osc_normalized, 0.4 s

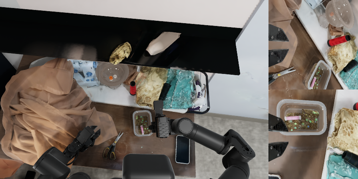R 383 -71 122, 28 5 -96, 17 -99 0, 24. L 319 244 170, 69 -31 -66, -56 -80 -20, 19. Camera -2 40 1281, 46 3 -89, 10 -99 2

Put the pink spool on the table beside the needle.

[0.020, 0.215, -0.112, -0.038, 0.228, -0.002, 0.56, 0.080, 0.028, 0.010, 0.135, 0.133, -0.145, 0.66]
